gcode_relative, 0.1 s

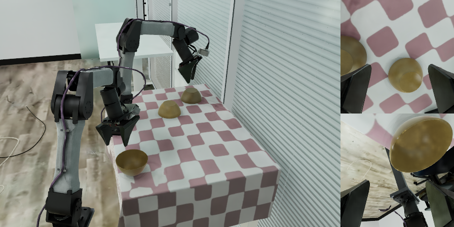R 63 25 111, 25 -14 -96, 88 -39 28, 86. L 319 484 178, 54 -27 -80, -19 -96 19, 87. Camera 336 -804 725, -8 86 -50, 100 9 0

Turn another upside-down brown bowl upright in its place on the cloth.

T1 G91 G1 X0.3 Y0.2 Z2.1 A0.0 B0.0 C0.0 S86.7
T2 G91 G1 X-0.2 Y12.1 Z-4.6 A0.6 B0.4 C0.2 S86.7
